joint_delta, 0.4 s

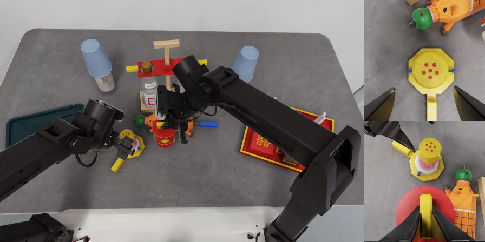R joints 38 104 90 -54 -27 -52, 289 17 164, -5 56 -83, 100 9 0, 12. L joints -30 75 49 -37 -3 0, 267 157 105, 37 -18 -91, -47 -88 -2, 63. Camera -2 -12 747, 46 -3 -89, -1 -100 3

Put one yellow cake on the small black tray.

R500500500500500500488 L499494504522511501501
